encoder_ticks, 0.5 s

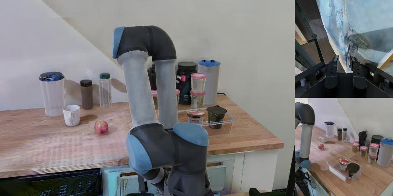R joints -177 -45 151 -40 125 97, 184 1 -129, 36 -56 -75, 88 -5 47, 28. Camera -929 338 710, 92 -19 -35, -20 -98 0
34,1536,3765,1592,3471,3152,28

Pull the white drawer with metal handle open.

55,1534,3766,1610,3479,3177,28
